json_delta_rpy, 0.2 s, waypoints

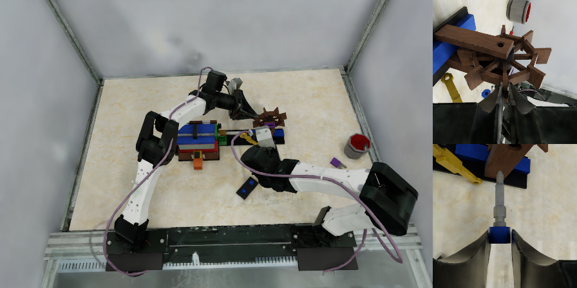R 260 -155 98, 85 -14 -51, 4 -95 32, 25. L 416 -115 128, -3 -93 -35, 2 -35 94, 5. Camera -194 7 963, 51 2 -86, -2 -100 -4

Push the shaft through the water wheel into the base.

{"right": {"position": {"x": 10.5, "y": -7.1, "z": 8.4}, "rotation": {"roll": -0.6, "pitch": -3.5, "yaw": -2.5}, "grip": 0.16}, "left": {"position": {"x": -0.5, "y": 2.2, "z": -4.2}, "rotation": {"roll": 1.5, "pitch": -0.6, "yaw": 0.4}, "grip": 0.00}}
